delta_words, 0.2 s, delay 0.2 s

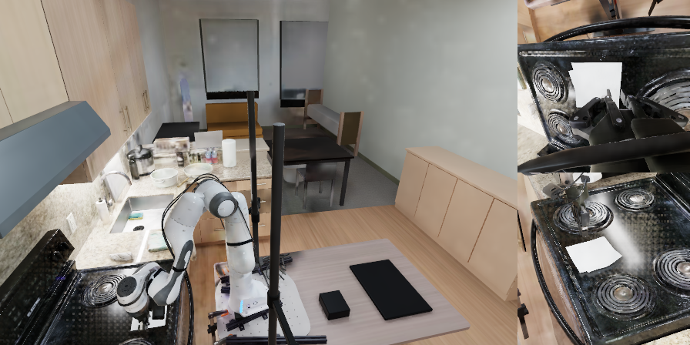R -488 1097 834, -6 94 33, 18 34 -92, 28. Camera 1147, 0 42 91, 100 0 0

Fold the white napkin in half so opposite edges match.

R left 5 down 15 near 3 ccw 1 open 1
